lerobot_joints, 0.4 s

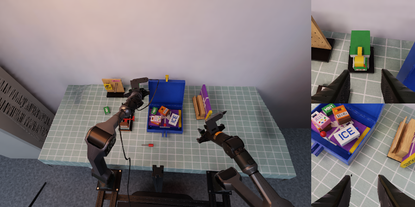R joints 24 46 -36 1 41 -7, 213 -192 223, 60 30 -74, 51 -86 6, 29. L joints -26 104 -75 44 32 -67, 464 161 184, 71 9 -69, 14 -99 1, 34. Camera -126 20 1053, 50 3 -86, 2 -100 -2
{"right_j1.pos": 23.8, "right_j2.pos": 46.0, "right_j3.pos": -36.0, "right_j4.pos": 0.9, "right_j5.pos": 41.3, "right_j6.pos": -7.4, "right_grip.pos": 30, "left_j1.pos": -25.6, "left_j2.pos": 103.6, "left_j3.pos": -74.8, "left_j4.pos": 44.3, "left_j5.pos": 32.2, "left_j6.pos": -67.0, "left_grip.pos": 34}

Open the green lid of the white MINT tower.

{"right_j1.pos": 23.8, "right_j2.pos": 46.0, "right_j3.pos": -36.0, "right_j4.pos": 0.9, "right_j5.pos": 41.3, "right_j6.pos": -7.4, "right_grip.pos": 31, "left_j1.pos": -23.6, "left_j2.pos": 103.9, "left_j3.pos": -73.2, "left_j4.pos": 43.6, "left_j5.pos": 29.8, "left_j6.pos": -65.5, "left_grip.pos": 35}
